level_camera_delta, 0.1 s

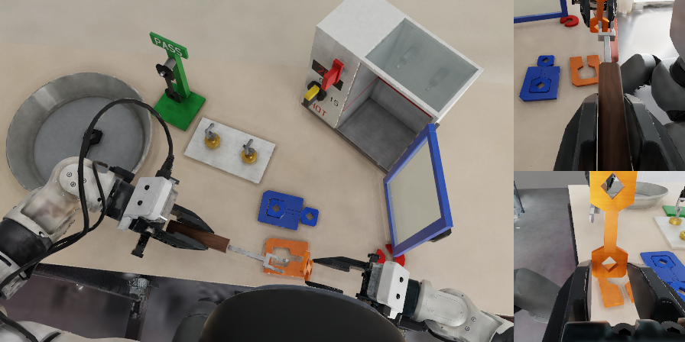R 83 616 78, -94 19 28, 28 -3 96, 27. L -72 586 122, 85 43 -30, -32 -4 -95, 18. Camera 681, 0 94 35, 100 0 0

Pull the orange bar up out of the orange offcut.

R500497497501500505473 L507492501503498497482
